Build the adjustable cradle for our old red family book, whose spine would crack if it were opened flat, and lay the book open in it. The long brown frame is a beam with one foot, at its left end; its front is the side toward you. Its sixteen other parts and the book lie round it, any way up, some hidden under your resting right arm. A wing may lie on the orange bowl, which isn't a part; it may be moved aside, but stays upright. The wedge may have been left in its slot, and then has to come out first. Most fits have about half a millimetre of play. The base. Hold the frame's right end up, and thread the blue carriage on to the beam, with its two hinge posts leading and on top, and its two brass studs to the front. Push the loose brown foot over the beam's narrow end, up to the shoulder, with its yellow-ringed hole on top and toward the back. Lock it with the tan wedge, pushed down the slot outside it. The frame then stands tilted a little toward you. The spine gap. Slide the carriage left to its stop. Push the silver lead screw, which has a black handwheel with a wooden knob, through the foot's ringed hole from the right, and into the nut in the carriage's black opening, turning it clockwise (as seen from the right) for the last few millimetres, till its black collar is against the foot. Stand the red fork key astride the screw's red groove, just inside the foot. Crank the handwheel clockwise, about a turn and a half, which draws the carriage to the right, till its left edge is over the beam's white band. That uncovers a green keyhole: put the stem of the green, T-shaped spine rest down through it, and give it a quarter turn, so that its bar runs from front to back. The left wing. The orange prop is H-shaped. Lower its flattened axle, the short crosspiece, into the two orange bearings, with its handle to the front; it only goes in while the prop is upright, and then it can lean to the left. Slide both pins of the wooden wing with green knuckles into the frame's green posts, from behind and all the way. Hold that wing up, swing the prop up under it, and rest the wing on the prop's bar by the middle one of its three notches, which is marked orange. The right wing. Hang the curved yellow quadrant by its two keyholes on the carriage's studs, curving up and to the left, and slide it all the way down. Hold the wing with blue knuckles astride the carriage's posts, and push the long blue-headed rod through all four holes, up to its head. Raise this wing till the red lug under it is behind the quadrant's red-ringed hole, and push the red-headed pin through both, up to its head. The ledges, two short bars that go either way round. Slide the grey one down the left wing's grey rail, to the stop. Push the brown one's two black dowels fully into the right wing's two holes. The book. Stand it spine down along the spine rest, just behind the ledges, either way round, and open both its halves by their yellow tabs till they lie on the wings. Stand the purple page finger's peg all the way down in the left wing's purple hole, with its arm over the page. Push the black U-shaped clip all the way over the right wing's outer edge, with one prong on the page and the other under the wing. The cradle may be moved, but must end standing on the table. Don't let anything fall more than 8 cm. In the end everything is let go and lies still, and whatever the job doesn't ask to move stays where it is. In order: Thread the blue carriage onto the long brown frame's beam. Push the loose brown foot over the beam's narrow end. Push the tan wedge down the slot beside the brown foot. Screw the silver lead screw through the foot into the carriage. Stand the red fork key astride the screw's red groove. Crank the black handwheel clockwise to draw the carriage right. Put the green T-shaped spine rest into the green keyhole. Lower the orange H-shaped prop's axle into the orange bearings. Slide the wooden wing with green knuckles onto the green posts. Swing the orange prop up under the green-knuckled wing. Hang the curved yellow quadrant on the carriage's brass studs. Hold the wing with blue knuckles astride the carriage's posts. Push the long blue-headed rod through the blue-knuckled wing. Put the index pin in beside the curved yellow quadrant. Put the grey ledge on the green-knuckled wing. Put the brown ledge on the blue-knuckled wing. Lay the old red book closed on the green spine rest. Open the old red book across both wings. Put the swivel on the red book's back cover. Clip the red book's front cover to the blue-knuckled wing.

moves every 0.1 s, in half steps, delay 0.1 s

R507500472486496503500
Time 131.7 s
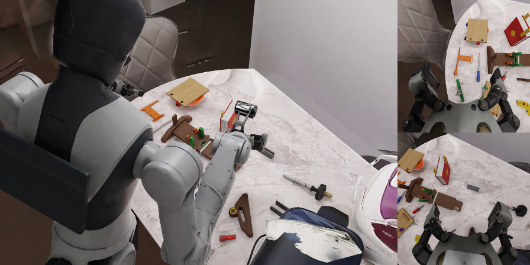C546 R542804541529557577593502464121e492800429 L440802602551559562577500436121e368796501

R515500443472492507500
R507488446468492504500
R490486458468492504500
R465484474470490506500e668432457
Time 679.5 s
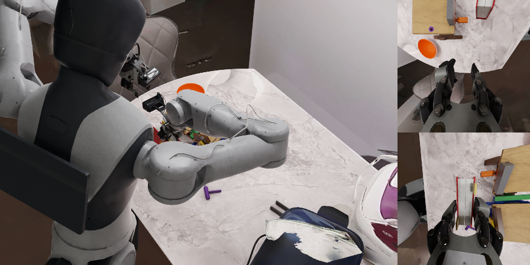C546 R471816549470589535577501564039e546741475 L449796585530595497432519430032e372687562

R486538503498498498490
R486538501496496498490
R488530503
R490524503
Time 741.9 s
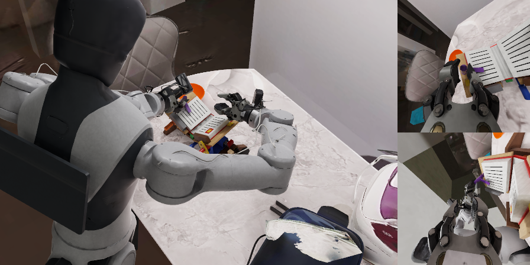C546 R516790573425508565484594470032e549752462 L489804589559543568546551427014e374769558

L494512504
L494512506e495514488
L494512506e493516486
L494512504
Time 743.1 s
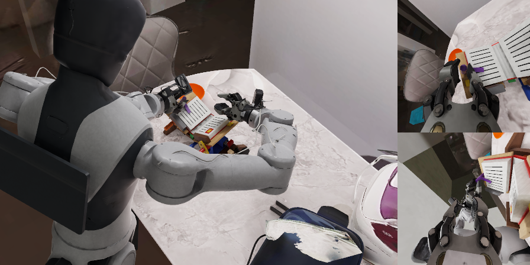C546 R516790573425508565484594470032e549752462 L488806590559543568546551427014e373771556

L494510504
L494510504
L494510502
L494510502
L494510502
L494510502
L494510504
L494510502
L494510502
L494510502
L496504502500500500520
L500500500500500500520
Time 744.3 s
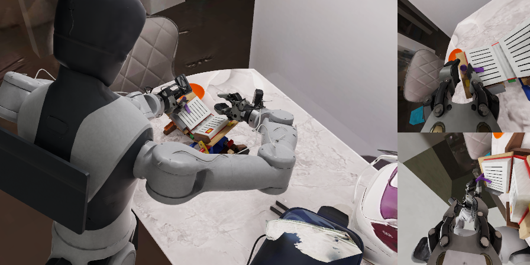C546 R516790573425508565484594470032e549752462 L488806590559543568546551427016e372772555

L502498500500500500516
L506492496
L506492498
L506492498
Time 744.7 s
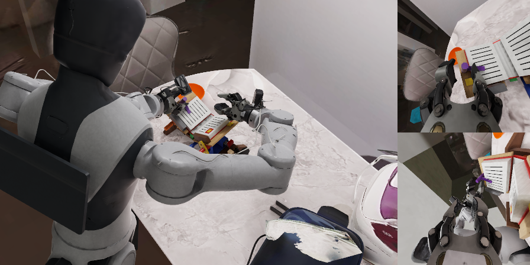C546 R516790573425508565484594470032e549752462 L488807590558544568546551427033e372772555

L506492498
L506492498
L506492498
L506492498
L504494498
L502496498
hold
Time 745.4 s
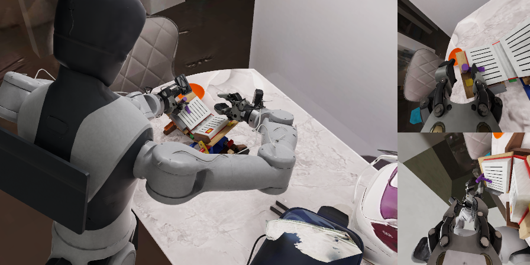C546 R516790573425508565484594470032e549752462 L488806590559544568546551427033e372772555

hold
hold
hold
R511504481501492486519 L487492485
R522508465503482474519 L474482469
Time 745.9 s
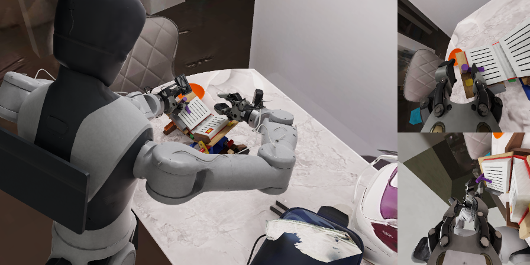C546 R515791572424509564486594470036e549752462 L488806590559543568546551427033e371772555

R530502466505482474512 L457472474490500499500
R527502473503486476500 L445466489482498497500
R521506475503486478500 L442460503480494497500
R524508469503482476500 L468478502488498499500e468496494
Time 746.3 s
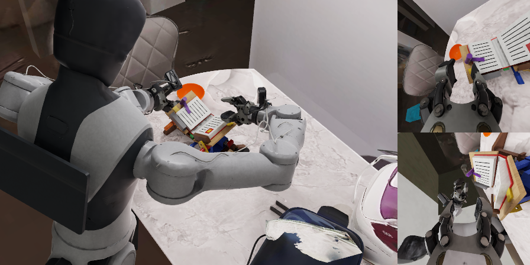C546 R520793565419522555507596472051e550748461 L479800586559548565548544424033e364769556

R528512462503480472500 L490492501e489506491
R530512462504478470500 L496504498
R532514460504478470500
R532518460502478470500
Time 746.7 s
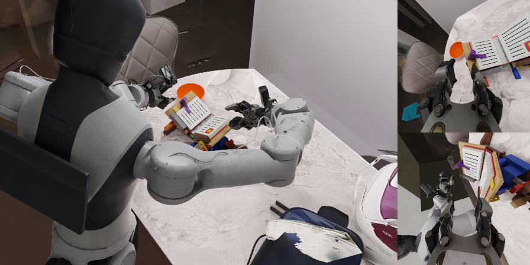C546 R525796558418538543531592477051e551744462 L476798586559550563548541423033e360769555

R530518460503476472500
R530518460503476472500
R528520460503476472500
R528522460503474472500
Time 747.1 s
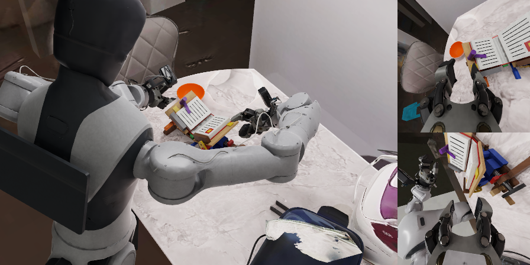C546 R531801549422555530553584487051e552740462 L476798586559550563548541423033e360769555

R528522458501474472500
R526522459501474472500
R526522459501474474500
R526522459501474474500
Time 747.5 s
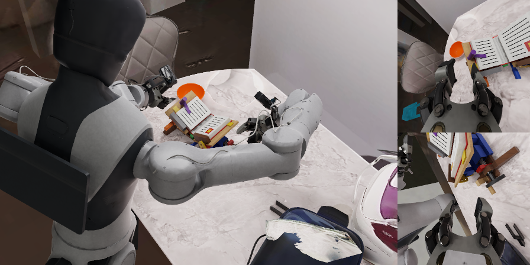C546 R536807540430570516571571500051e552737462 L476798586559550563548541423033e360769555

R528524458501474474500
R526522459501474474500
R528524458501474474500
R526524459501472474500e504472492
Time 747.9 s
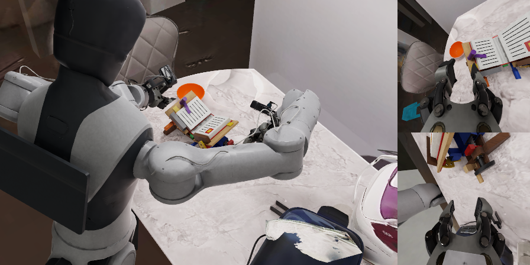C546 R543813532444582504582555515051e553734460 L476798586559550563548541423033e360769555

R526524459499472474500e504470492
R528524456497472474500
R528524458499472474500
R526528459499472474500
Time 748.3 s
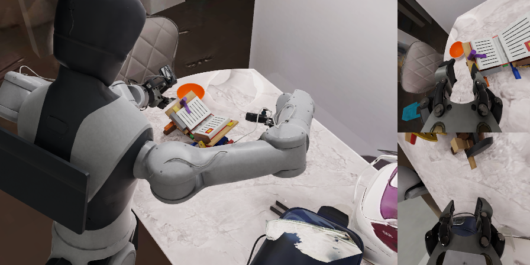C546 R549819523461592493586539532051e554730457 L476798586559550563548541423033e360769555

R524528459499474476500
R524530457497474476500
R526532457497472476500
R524534457497472476500
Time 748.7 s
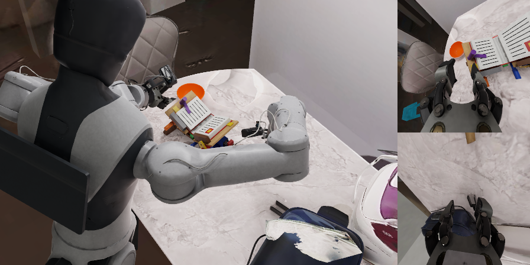C546 R555825515482597486584523549051e555730453 L476798586559550563548541423033e360769555

R524534457497474476500
R522538457497474476500
R520540457495476478500
R508528468495484488500
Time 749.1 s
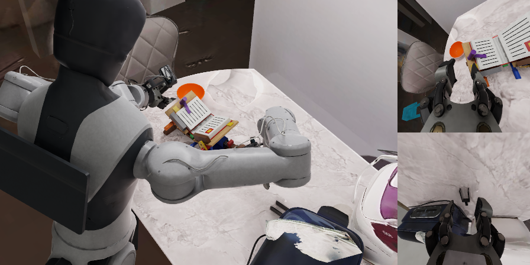C546 R562832507504598483576508565051e555730450 L476798586559550563548541423033e360769555

R507524476497488490500
R511526479497488488500
R507528476497490490500
R505522480498492492500
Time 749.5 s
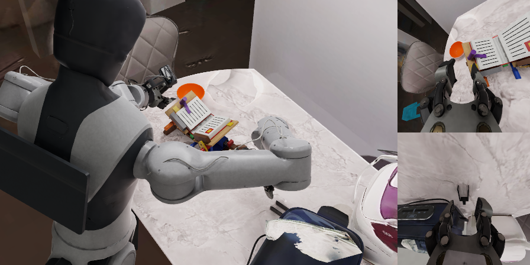C546 R565837502515597482569503572051e555732448 L476798586559550563548541423033e360769555

R501514484498496496500
R499514490
R502514494
R504516492
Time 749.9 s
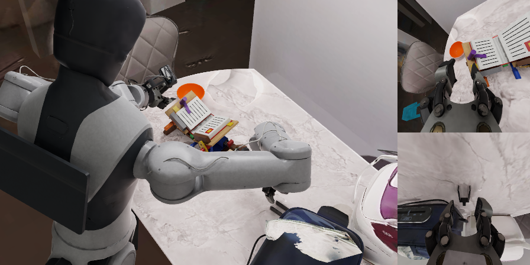C546 R565840500518597482567501574051e555733448 L476798586559550563548541423033e360769555

R504514494500498498500
R502514494
R500514494
R500510496
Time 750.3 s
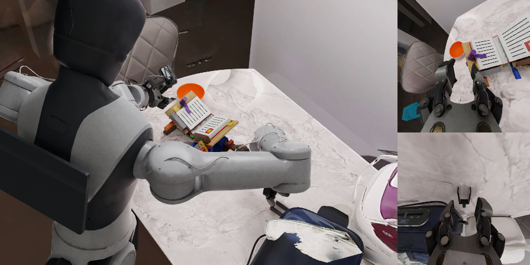C546 R566843499519597483567501575051e555734448 L476798586559550563548541423033e360769555

R500504498
hold
hold
R504512496
R506520492
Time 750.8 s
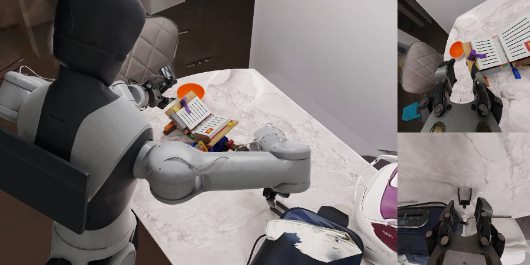C546 R566844499519597483567501575051e555734448 L476798586559550563548541423033e360769555

R503518490
R502514494
R504514496
R504516496
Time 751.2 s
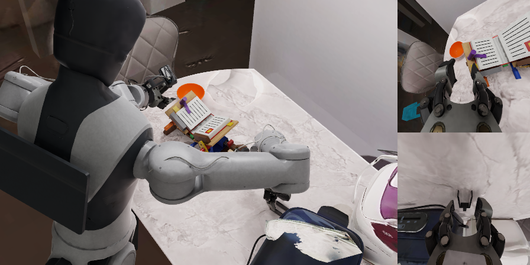C546 R567847498519597483567501575051e555736448 L476798586559550563548541423033e360769555

R502514496
R502512496
R502512496
R502508498
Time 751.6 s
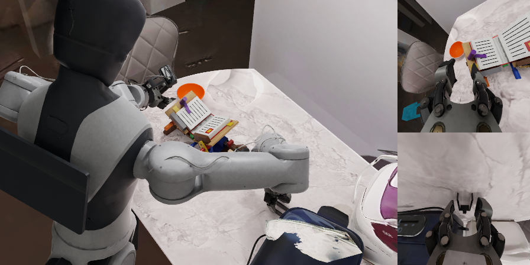C546 R568849498519597483567501574051e555737449 L476798586559550563548541423033e360769555

R500504498
hold
hold
R500502498498502500460
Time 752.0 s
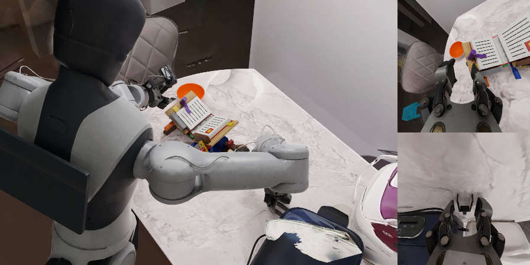C546 R568850498519597482567501574051e555737449 L476798586559550563548541423033e360769555

R500502498498502500460
R502500500500500500461
R502500498500500500464
R500500498500500500464
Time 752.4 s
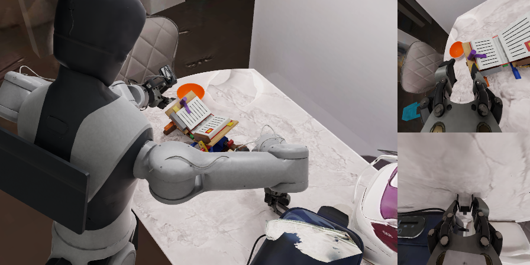C546 R568850498518597482567501574036e555737450 L476798586559550563548541423033e360769555

R500500498500500500464
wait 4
R496480504 L501502484488496493500
R490458509 L502504468475490483500
R483440521500502502490 L504504464473492483500
R475434529502504506490 L502504468477494485500
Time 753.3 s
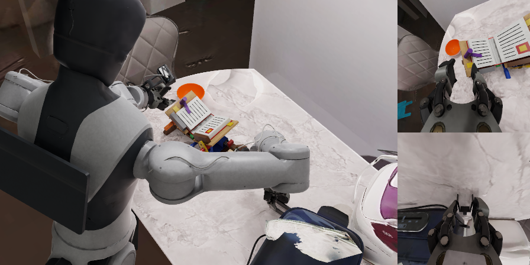C546 R566845498518597481568502574036e555735448 L476799582560553560554529421033e360771553

R476434531504506506490 L503502474479494485500e494530468
R474436531504506506490 L502504470479494487500e496536462
R470438534504506508490 L500506470477494487500
R470440534504508508490 L502506470479494487500
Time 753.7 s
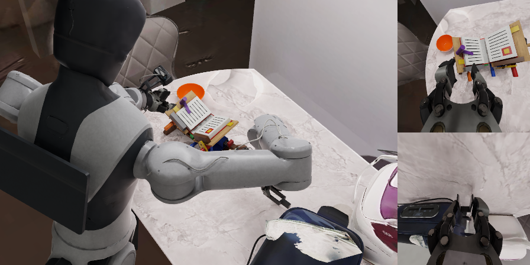C546 R560833503512598481571505570036e556731448 L476799576562556555559511420033e359776547

R468442536502508508490 L503504474479492485500
R462444540503508510490 L502504470477494485500e498532456
R464446540504508508490 L501504474479494487500e497534450
R462450540504508508490 L501504472479492487500
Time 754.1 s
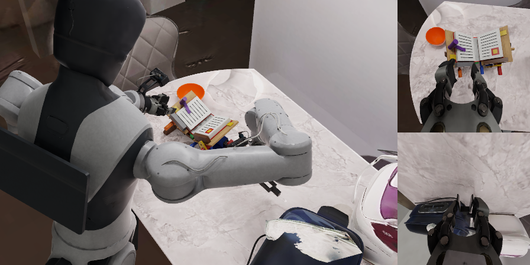C546 R552823509503598482575510565036e555727450 L477800571566557549563494423033e358781541

R456452542505508510490 L501504472479494487500
R458454542505508510490 L503504472479494487500
R458458544505510510490e490464533 L501504474479492487500e501530442
R454460546503510512490e488462537 L503502472477494485500e503532434
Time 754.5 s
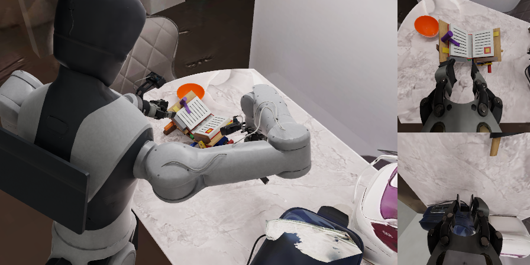C546 R542814516493598484578515560036e554724453 L477801565569558544565477428033e357785533

R458462544503510510490 L501504472477492485500
R456466544503510510490 L499504474479492487500
R452468545503510510490 L501504472477494487500
R452470545505510510490 L501504474479494487500e505520438
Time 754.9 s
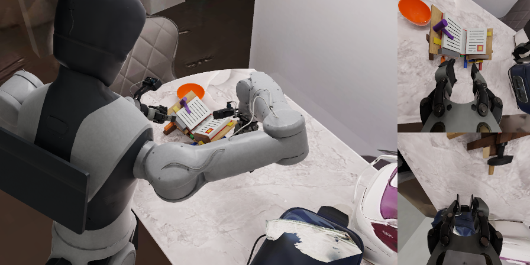C546 R532807524483598486582522554036e552719460 L477802559572558538566460436033e357790522

R450472545505510512490e486476533 L501504474479492487500e506520430
R446472547503512514490e484476535 L501506472477492487500
R454474544503512510490 L501504474479492487500
R450476547505512512490 L501504474479492487500
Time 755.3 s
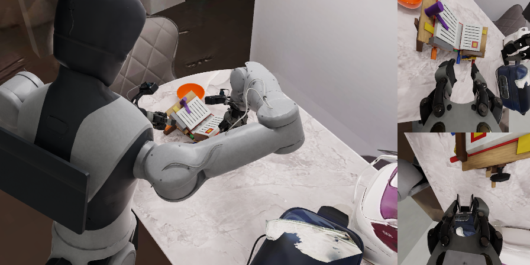C546 R521802533473596490584528547036e550716466 L477803554576556533564445446033e358793510

R444478547505512514490 L501504472477494485500
R446482545503510514490 L501502474479494487500e507504436
R444490545503510514490 L501506478479492489500e511502437
R442494549503512514490 L507508478479492487500
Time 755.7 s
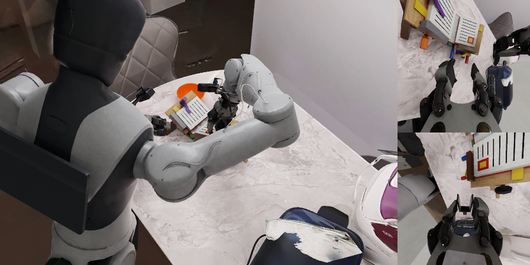C546 R511798542463593495584536540036e548716471 L477804549580554528560432458033e358794500

R442496545503512514490 L507508482481494489500
R444506545503512514490 L512514491488496495500
R444516543503512514490 L518516503
R448520539503510512490 L522516505
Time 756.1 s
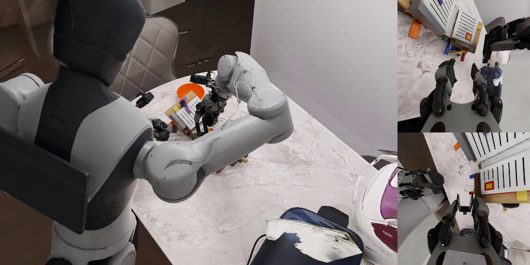C546 R499798551454589501584543533036e545719477 L479806546582551526558425467033e360794493

R465512524500506508490 L516506503
R475514519500504506490 L508500502
R477516521502504506490 L504500500
R475518517500504506490
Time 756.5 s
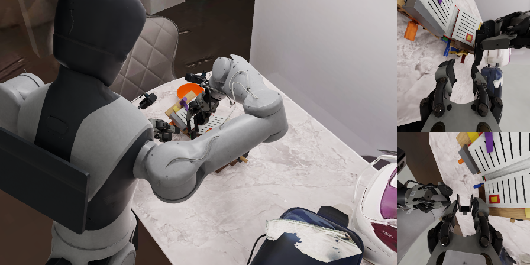C546 R493802556449586504583548529036e543723481 L481807547582551526558425468033e362795493

R479514515500504506490
R483510513
R487506511500504502490
R489506511500504504490
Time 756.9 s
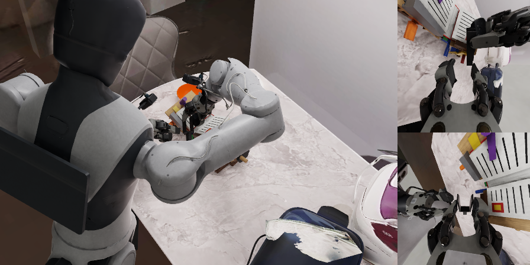C546 R489805559447585506582550527036e541725483 L482807547582551526558425468033e362795493

R489506511
R489506511
R487504511502502504490
R490502507
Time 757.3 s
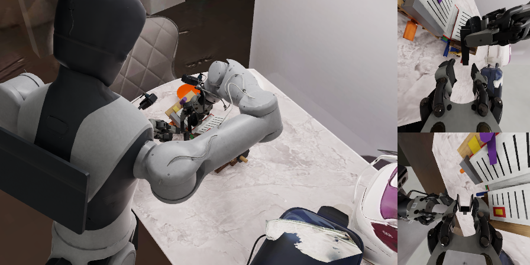C546 R487806560446584507582551526036e541727484 L482807547582551526557425468033e363795493

R496500502
hold
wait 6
L502504496
L505510490500500498500
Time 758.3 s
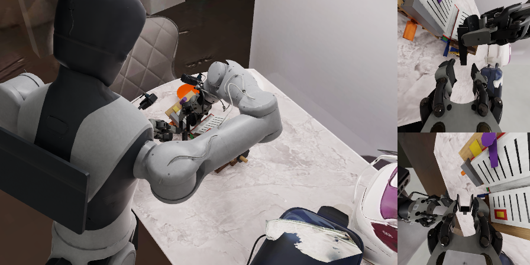C546 R487806561445583508581552526036e540727484 L482807546582551526557425468033e363795493

L516516495
L522522501
L522516507
L514508505
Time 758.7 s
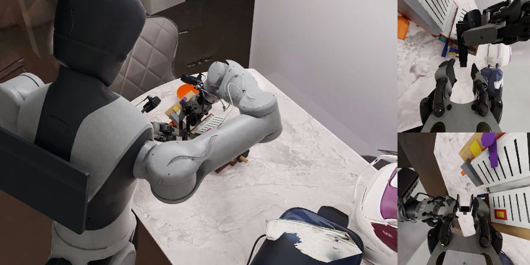C546 R487806561445583508581552526036e540727484 L485810546582551526557424468033e365795493

L512506505
L512508503
L510508503
L510508503
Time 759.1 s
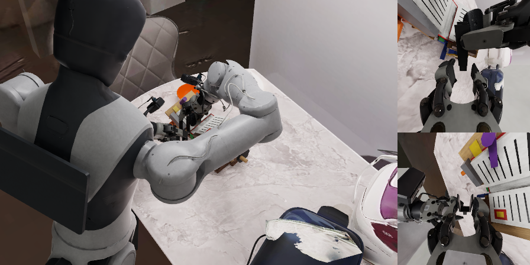C546 R487806561445583508581552526036e540727484 L488812547582551526557424468033e367796494

L510506505
L510506503
L508504504
L502502502
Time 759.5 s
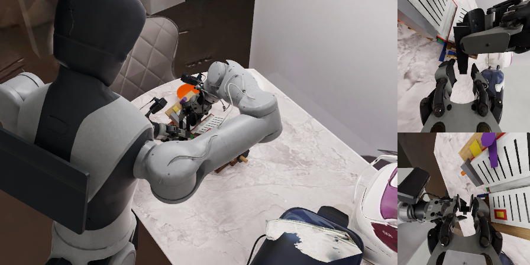C546 R487806561445583508581552526036e540727484 L490813548582551526557424468033e369796494

hold
hold
hold
L500500500500500500467
L500500500500500500467
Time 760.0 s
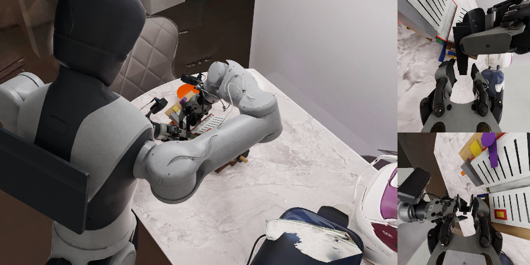C546 R487806561445583508581552526036e540727484 L490813548582551526557424468027e370796494

L500500500500500500480
L500500500500500500483
L500500500500500500483
L500500500500500500483
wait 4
R500500500500500500516
R500500500500500500516
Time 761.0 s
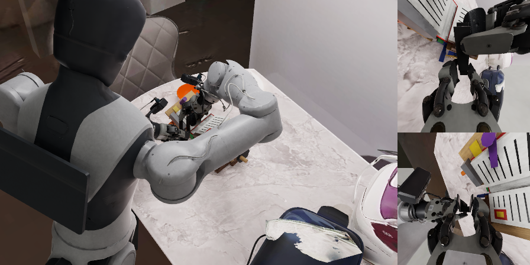C546 R487806561445583508581552526037e540727484 L490813548582551526557424468018e370796494

R500500500500500500514
hold
hold
hold
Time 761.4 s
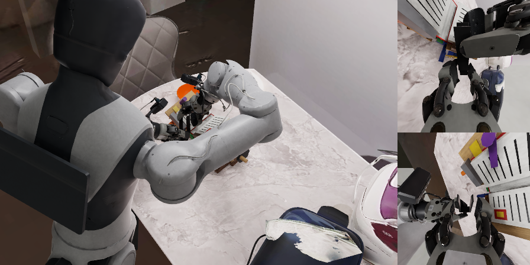C546 R487806561445583508581552526051e541727484 L490813548582551526557424468018e370796494

R512480495
R524460493
R545458484496510504500
R559468475492520508500
R549484477492518504500
